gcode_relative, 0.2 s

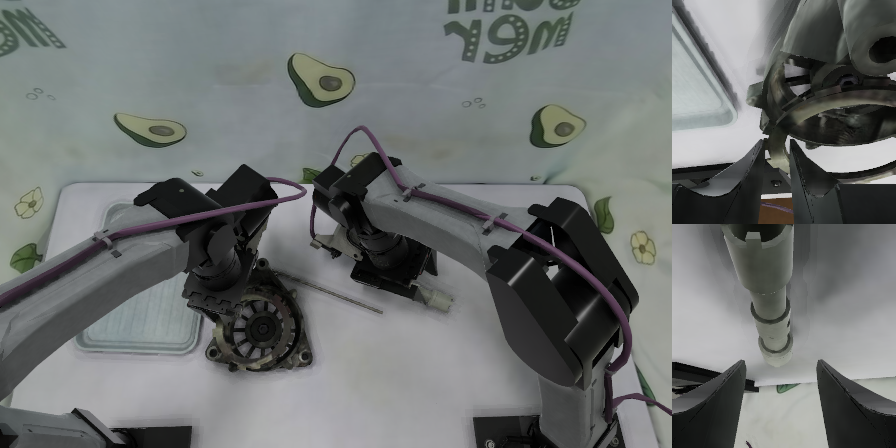R 231 -146 44, -16 -31 -94, 89 -46 0, 48. L 187 157 76, -5 5 -100, -28 -96 -3, 16. Camera 52 -5 728, 38 -1 -92, -3 -100 0

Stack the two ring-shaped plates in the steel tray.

T1 G91 G1 X0.0 Y0.0 Z0.0 A0.0 B0.0 C0.0 S47.6
T2 G91 G1 X10.5 Y23.1 Z5.9 A0.1 B-0.2 C-5.2 S0.6
